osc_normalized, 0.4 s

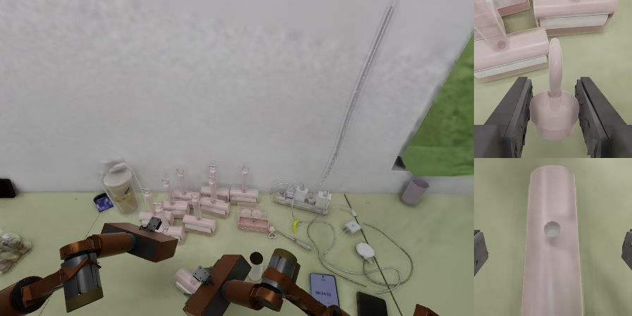R 518 111 88, 39 59 -71, 83 -55 0, 68. L 613 217 155, 58 -19 -79, -31 -95 0, 21. Base. Camera 253 -2 733, 78 1 -62, 1 -100 -1

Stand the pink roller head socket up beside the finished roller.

[0.042, 0.049, -0.109, -0.001, -0.008, 0.001, -0.63, 0.000, 0.000, 0.000, 0.000, 0.000, 0.000, 0.59, 0.000, 0.000, 0.000]
